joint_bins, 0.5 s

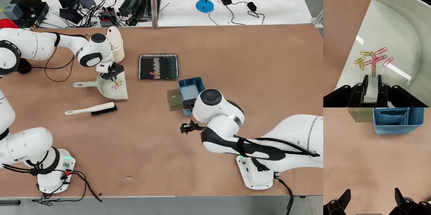R joints 39 -32 33 -161 24 131 42, 113 -196 186, 0 -1 -100, 19 -98 1, 88. L joints 18 44 -47 -115 48 136 89, 522 267 28, -1 1 -100, -56 83 1, 24. Camera -192 -29 1141, 41 -1 -91, -2 -100 0

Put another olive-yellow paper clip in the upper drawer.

128 128 128 128 128 128 128 255 127 128 128 129 127 127 130 70
